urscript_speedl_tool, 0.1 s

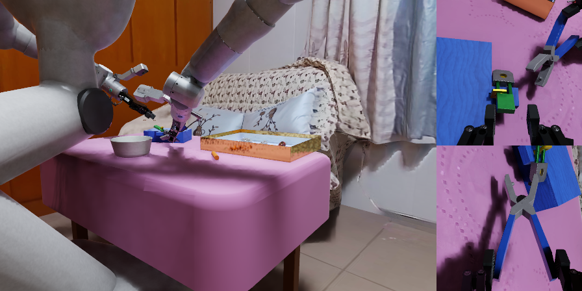R -129 117 936, -19 48 86, 45 -73 51, 54. L -253 77 1091, 78 54 -32, -26 -18 -95, 28. Camera 180, 0 17 98, 100 1 0

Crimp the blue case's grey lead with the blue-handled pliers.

speedl(in_tool([-0.002, -0.014, -0.004, 0.43, 0.16, 0.57]), a=5) # right
rq_move(61) # right
speedl(in_tool([-0.003, -0.001, 0.003, 0.00, 0.00, 0.00]), a=5) # left
rq_move(153) # left
